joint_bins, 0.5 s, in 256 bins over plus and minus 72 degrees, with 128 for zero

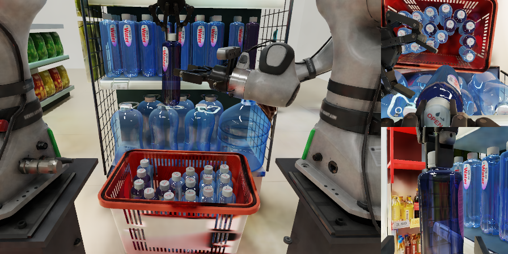R joints 108 -83 -119 -154 110 146 138, 359 8 606, 48 87 12, 88 -48 -1, 89. L joints -13 -11 -25 -134 -5 124 145, 377 36 703, 0 0 -100, 0 100 0, 30. Camera -424 -1 735, 92 -3 -39, -3 -100 1

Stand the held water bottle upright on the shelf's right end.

133 131 129 130 131 124 128 254 128 128 128 128 128 128 128 1
